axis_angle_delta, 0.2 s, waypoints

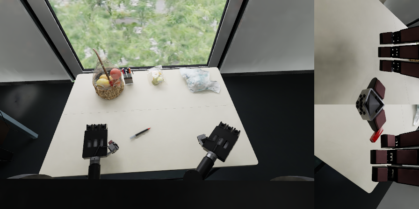R 450 -309 79, 90 12 -43, 8 -99 -10, 7, tips -22 93 159, -20 110 139, -37 115 103, -36 136 80. L 458 304 51, 66 -59 -46, -63 -77 9, 35, tips -22 -99 156, -32 -133 150, -40 -154 127, -38 -171 100. Base. Camera 113 3 863, 59 2 -81, 1 -100 -1

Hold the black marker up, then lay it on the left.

right position: 0.0 0.1 0.0; rotation: -0.15 0.09 -0.98 0.5; gripper: 0.6; thumb: 0.1 0.0 0.0; index: 0.0 0.1 0.1; middle: 0.1 0.0 0.0; ring: 0.0 0.0 0.0
left position: 0.1 -0.1 0.0; rotation: 0.00 -0.66 -0.75 0.2; gripper: 3.5; thumb: -0.1 0.0 0.0; index: 0.0 0.0 0.0; middle: 0.0 0.0 0.0; ring: 0.0 0.0 0.0
base: 0.1 -0.8 -2.3
